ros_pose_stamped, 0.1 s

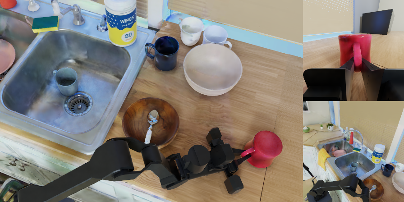R 363 -486 40, 60 -80 -9, -80 -60 -1, 8. Camera -33 -339 898, 47 18 -86, 36 -93 0
pose: {position: {x: 0.3635, y: -0.4855, z: 0.0404}, orientation: {x: 0.659, y: -0.332, z: 0.605, w: 0.300}}
gripper: {position: 0.0080}

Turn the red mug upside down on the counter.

pose: {position: {x: 0.3632, y: -0.4842, z: 0.0352}, orientation: {x: 0.663, y: -0.333, z: 0.600, w: 0.298}}
gripper: {position: 0.0000}
